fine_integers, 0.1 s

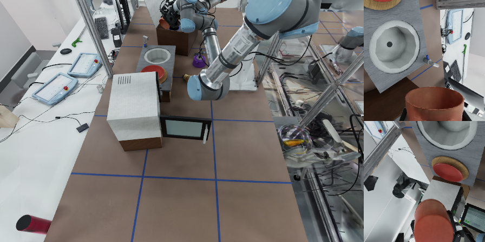R 494 -149 420, 47 83 -31, -83 30 -47, 87. L 525 -99 396, 50 -53 -68, 73 -17 66, 73. Camera 380 1125 1014, 2 -57 -82, -100 -4 0
49446,-14895,41958,-13360,13493,3692,8670,52495,-9907,39639,19331,12989,1588,7302

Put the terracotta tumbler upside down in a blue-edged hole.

50389,-13156,41221,-13381,13518,3679,8259,52467,-9885,39517,19317,13002,1574,3332
